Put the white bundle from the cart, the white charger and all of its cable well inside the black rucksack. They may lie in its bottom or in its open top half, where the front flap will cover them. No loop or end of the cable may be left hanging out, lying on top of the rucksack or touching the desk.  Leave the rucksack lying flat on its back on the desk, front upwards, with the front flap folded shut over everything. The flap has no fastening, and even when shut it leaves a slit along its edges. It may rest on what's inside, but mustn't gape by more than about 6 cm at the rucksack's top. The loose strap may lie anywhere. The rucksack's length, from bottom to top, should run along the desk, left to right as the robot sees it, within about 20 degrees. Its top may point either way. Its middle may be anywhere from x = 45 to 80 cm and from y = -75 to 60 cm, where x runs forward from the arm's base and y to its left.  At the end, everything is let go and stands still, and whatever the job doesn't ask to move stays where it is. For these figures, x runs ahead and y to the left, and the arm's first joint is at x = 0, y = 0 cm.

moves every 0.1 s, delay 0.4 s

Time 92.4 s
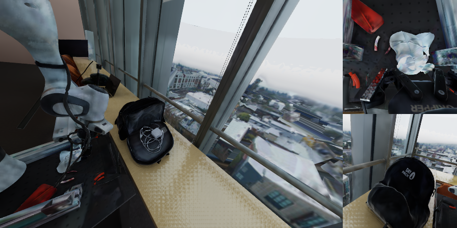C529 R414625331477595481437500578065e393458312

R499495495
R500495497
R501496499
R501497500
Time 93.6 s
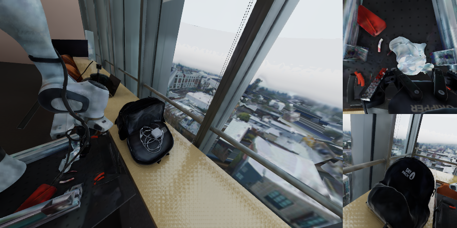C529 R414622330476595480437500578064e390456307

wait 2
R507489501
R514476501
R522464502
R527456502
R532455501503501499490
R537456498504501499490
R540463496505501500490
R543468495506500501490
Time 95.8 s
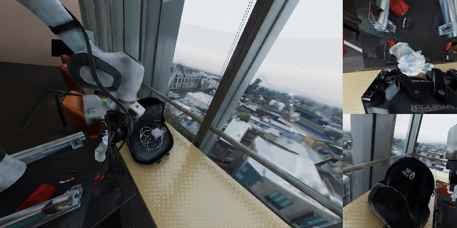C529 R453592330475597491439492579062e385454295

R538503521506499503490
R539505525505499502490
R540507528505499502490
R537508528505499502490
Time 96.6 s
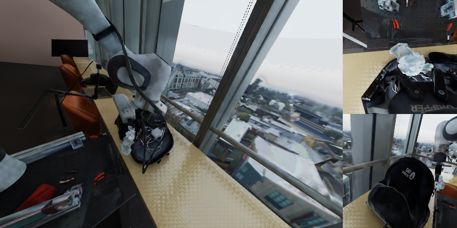C529 R473590339476597498440487579062e397458304

R523509523505499502490
R520508520505499502490
R519507519505499502490
R517507517505499502490
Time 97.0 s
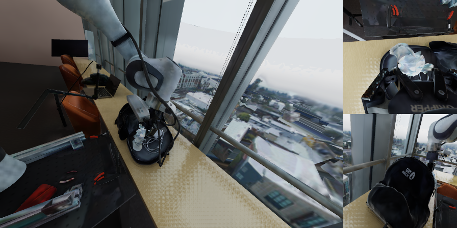C529 R484590347476597501440485579062e404462310

R515507516505499502490
R512507514505499502490
R511507514505499502490
R510506513505499502490
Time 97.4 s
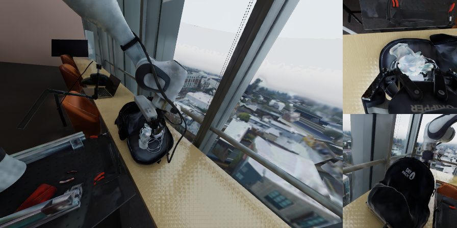C529 R489591350476597501440484579062e408465313

R510506513505499502490
R509506512505499502490
R506506510505499502490
R504506509505499502490
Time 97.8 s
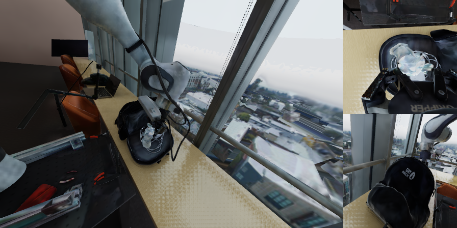C529 R492592353476597502440484578062e410466315

R502506508505499502490
R502505507504499502490
R501505507504499502490
R501505507504499502490
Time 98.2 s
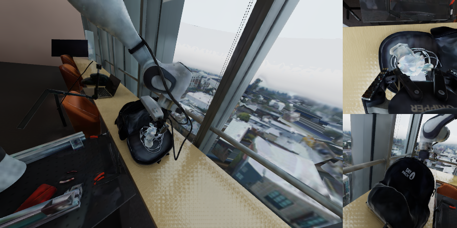C529 R494592354476597503440483578062e412467316

R502505505504499501490
R502504503
R501502501
hold
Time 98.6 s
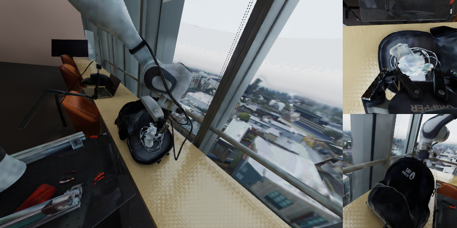C529 R494592355475597504440481578061e412468316

hold
hold
hold
hold
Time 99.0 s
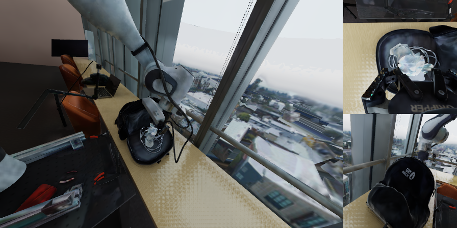C529 R494593355474596506440479577061e413468316

hold
R500499500500501500460
R500499500500501500460
R500499500500501500460
R500499500500501500460
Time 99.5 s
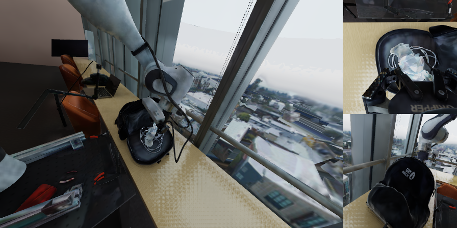C529 R494593356474596506440479577057e413468316

R500499499
R497507506502508501490
R493515513504515502490
R491523516506520503490
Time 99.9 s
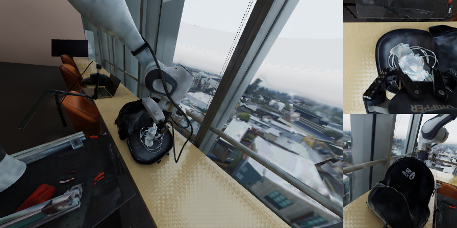C529 R494593356474596507440479577057e413468316

R489529516506523503490
R491532513504518502490
R493532509502512502490
R495523506500507501490
R498521504500504500490
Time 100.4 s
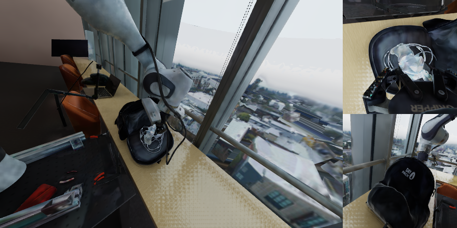C529 R492596361474595517453472584057e414469316

R499519503
R499518502
R499515501
R499515501
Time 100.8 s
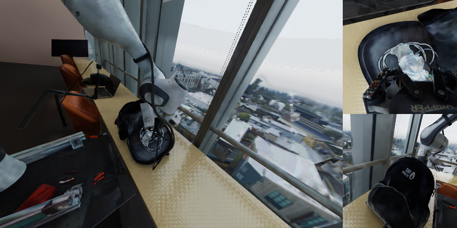C529 R491603363474594522461469587057e416471317

R500514501
R500515501
R500516501
R500516502
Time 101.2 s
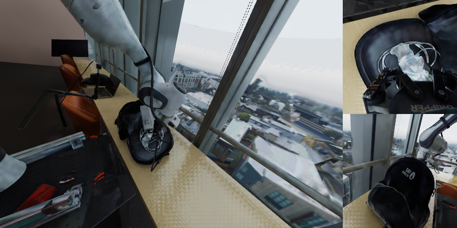C529 R491606363475594522462469587057e417472318

R500515502
R500514502
R499514501499499500532
R499513501499499501532
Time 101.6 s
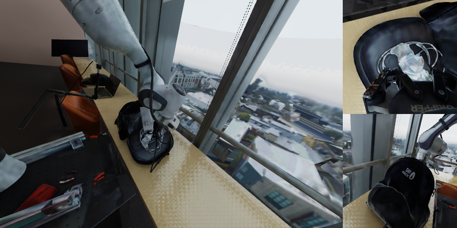C529 R491608364475594522463470588057e418473319

R499513501499499501532
R500512501499499500523
R502508501500499500515
R503503501500499500506
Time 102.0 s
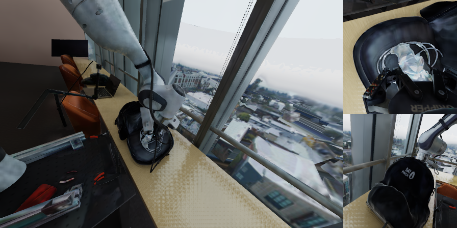C529 R491609364475594522463470588065e419473319

R503499500
R502497500
R500496499
R498497499
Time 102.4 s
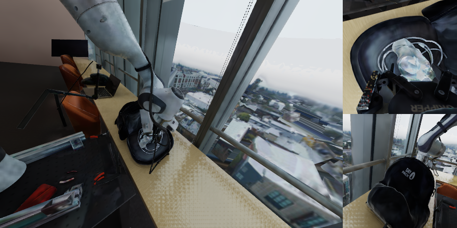C529 R490613364474594521463470588088e420474320

R497498499
R497498499
R497498499
R497498499
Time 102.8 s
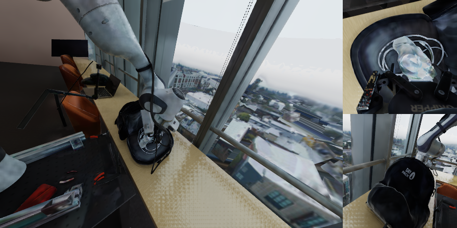C529 R492612364475594522463470588088e420475320

R497498499
R497498499
R497498499
R498498499
R498498499
R499498499
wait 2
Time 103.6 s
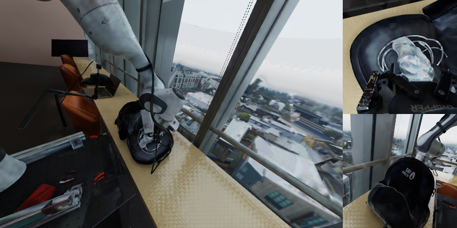C529 R491612364474594522462470588088e420475320

hold
R499501498
R499501498
hold
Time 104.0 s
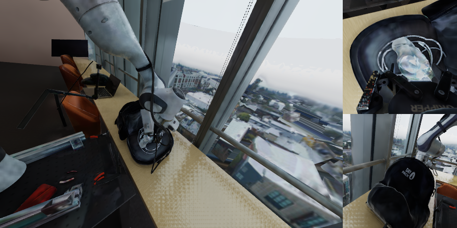C529 R491612364474594522462469587088e420475320

hold
hold
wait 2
R504487498
R507474495
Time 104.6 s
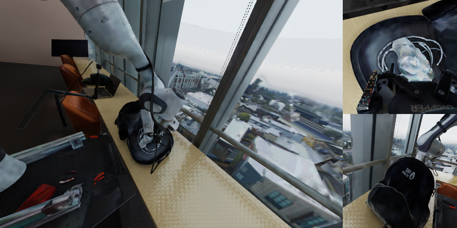C529 R491612364474594521462470588088e420474319

R510462494
R512454493
R515449495499500498500
R517447497499497496500
R520443501497492492500
R522439504496487488500
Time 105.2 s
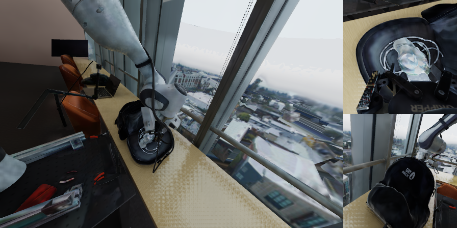C529 R493604362474594521461470587088e417471317

R524435506495484485500
R524432509494482484500
R516452509496487489500
R509473508498492494500
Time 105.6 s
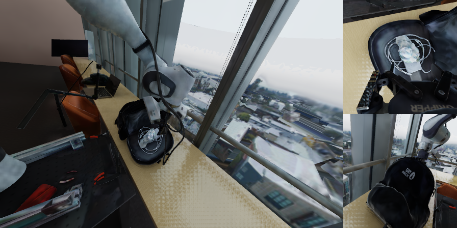C529 R498587360480596518452475584088e411466313

R505493505499496498500
R504504503
R504506503
R504506504
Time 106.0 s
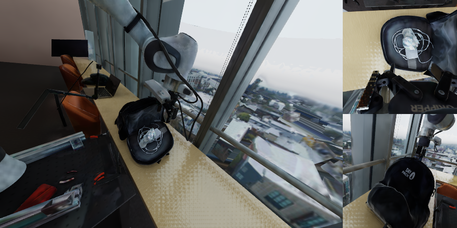C529 R503569361492599512438486577088e405462310

R504505504
R504503505
R505501505
R504499503
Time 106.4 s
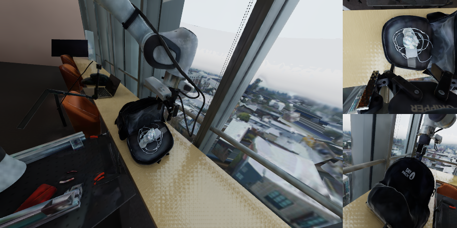C529 R503570361492599511437486577088e405462310

R503498502
hold
hold
hold
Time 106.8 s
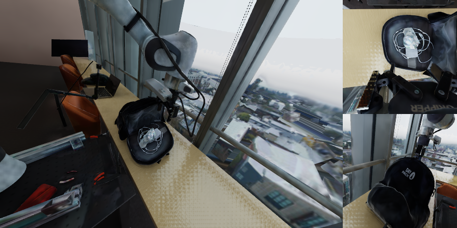C529 R504571362492599510436487576088e406463311

R498500500
hold
hold
R487484513499500500460
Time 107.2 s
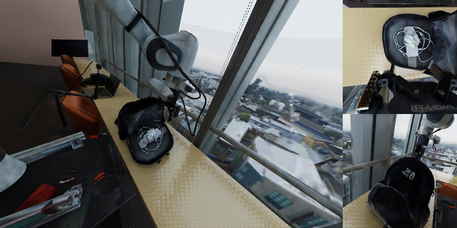C529 R505570362492599510436487576088e406463311

R476468527498501499460
R465457539497501497460
R457450544495502496460
R456459540494502495460
R458471534494502494460
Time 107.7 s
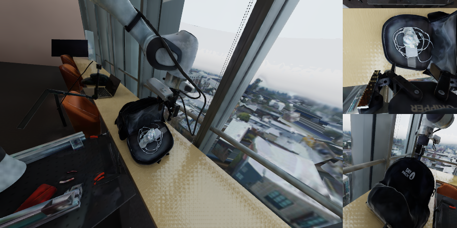C529 R503569364491599510436487576076e404462311

R463483528494503494460
R465494525493503494462
R464500524493503494471
R462503525493503494481
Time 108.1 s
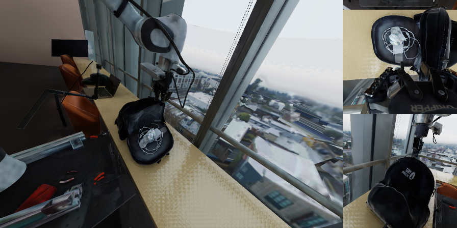C529 R491556380494600506435492575038e398460312

R470502517495502495490
R471502517495502494500
R470502518495502494500
R467503522494503493500
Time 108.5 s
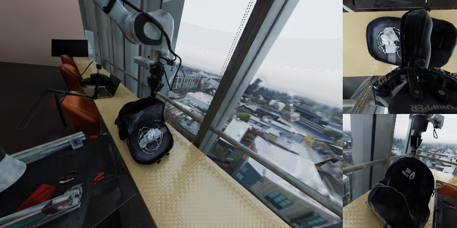C529 R482555390498600500435499576001e395459313

R472503517495502494500
R473510518495502494500
R475518518495502494500
R481519514496503495500
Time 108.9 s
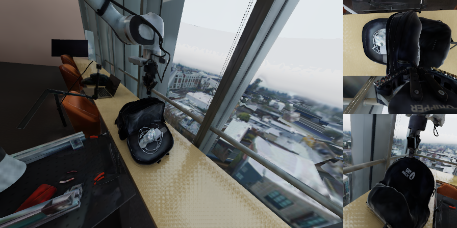C529 R473555397502600496435505576000e393459315

R486530511497502496500
R492539507499502496500
R498537504500502496500
R505538499501502496500
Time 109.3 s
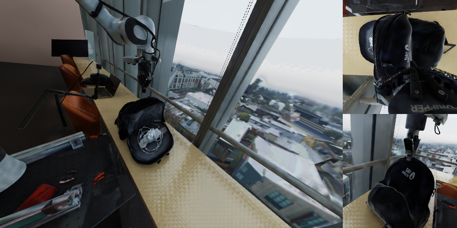C529 R465558404505599491435511575000e392459317

R510537494501501496500
R520527484502501496500
R529518474502502497500
R526509478502501497500
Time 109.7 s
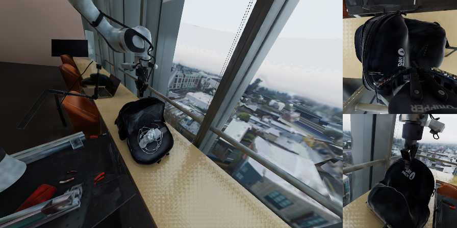C529 R463568405505599488436513576000e393461320

R529504476502500497500
R530504475503499497500
R524504479502498497500
R527507476503498498500
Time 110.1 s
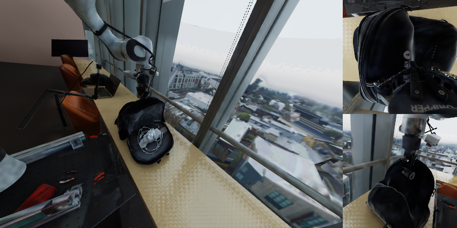C529 R469575399506599487437513577000e395462321

R530509475503498498500
R524508480503499498500
R527510478503499499500
R529511478504499500500
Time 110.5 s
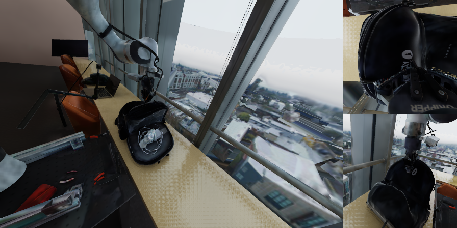C529 R476575392506599488438513577000e397462320

R524510484504499500500
R527511482507499502500
R529512481510499504500
R524510485509500503500
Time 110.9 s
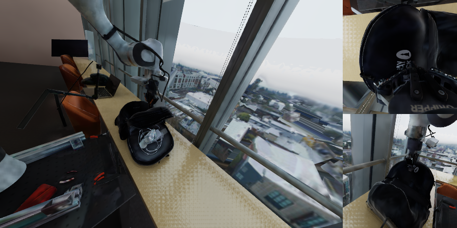C529 R484577384506599488437513577000e400462319

R528512482509500504500
R530514482510500505500
R526513489509499503500
R530517487509500504500
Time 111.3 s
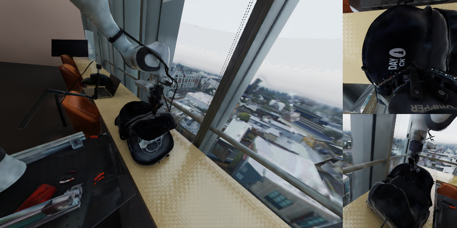C529 R492580377502600493437506577000e403463317

R531521486510500504500
R526518491509500503500
R526520490508500503500
R524520492508500503500
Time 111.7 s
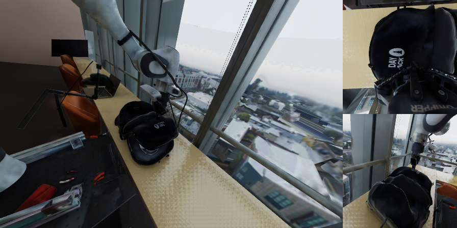C529 R498583370496600500437497577000e407465316

R520518495507500502500
R517518495506500502500
R514516497505500502500
R512513499505500502500
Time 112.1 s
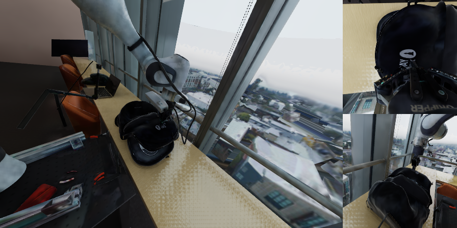C529 R504588365491599507437488577000e413468316

R510509501504500501500
R508508501504500501500
R506508501504501502500
R506510500504501502500
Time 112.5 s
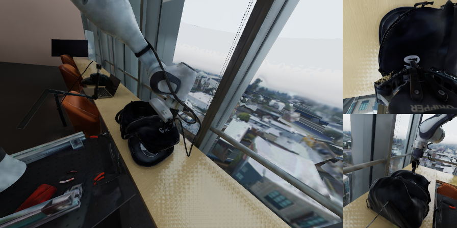C529 R508593362488599511437484576000e417471316

R506511499504501502500
R507512498504500502500
R505510499503500502500
R504509501
